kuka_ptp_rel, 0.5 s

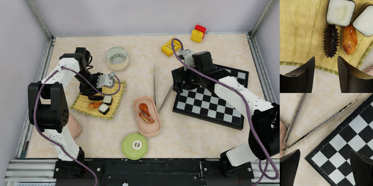R joints 21 86 60 -23 -9 -2, 344 -145 126, 54 39 -75, 47 -88 -11, 86. L joints -4 105 78 -61 16 88, 340 273 70, 1 -28 -96, -100 3 -2, 40. Camera -160 15 960, 48 3 -88, 1 -100 -4

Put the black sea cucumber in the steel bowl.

L: PTP_REL {A1 -1.30, A2 0.04, A3 -2.24, A4 2.48, A5 -0.21, A6 -1.07}
L: GRIP(39.5)
